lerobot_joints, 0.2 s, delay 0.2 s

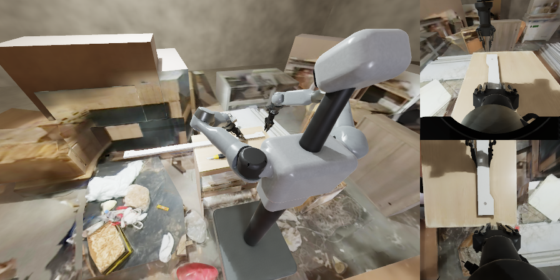R joints 46 59 -109 64 45 -16 -62, 596 -255 25, 0 5 -100, 100 3 0, 25. L joints 150 66 -85 -68 -69 2 40, 557 -39 15, 2 -71 -71, -100 -2 -1, 44. Camera -317 438 867, 72 -15 -68, -20 -98 1
{"right_j1.pos": 45.7, "right_j2.pos": 58.9, "right_j3.pos": -109.4, "right_j4.pos": 64.2, "right_j5.pos": 45.2, "right_j6.pos": -15.8, "right_j7.pos": -61.7, "right_grip.pos": 28, "left_j1.pos": 149.8, "left_j2.pos": 65.8, "left_j3.pos": -85.3, "left_j4.pos": -67.6, "left_j5.pos": -69.2, "left_j6.pos": 2.1, "left_j7.pos": 39.5, "left_grip.pos": 49}

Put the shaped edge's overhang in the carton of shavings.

{"right_j1.pos": 45.3, "right_j2.pos": 59.5, "right_j3.pos": -109.2, "right_j4.pos": 64.1, "right_j5.pos": 45.5, "right_j6.pos": -16.2, "right_j7.pos": -61.2, "right_grip.pos": 29, "left_j1.pos": 149.8, "left_j2.pos": 65.8, "left_j3.pos": -85.3, "left_j4.pos": -67.6, "left_j5.pos": -69.2, "left_j6.pos": 2.1, "left_j7.pos": 39.5, "left_grip.pos": 0}
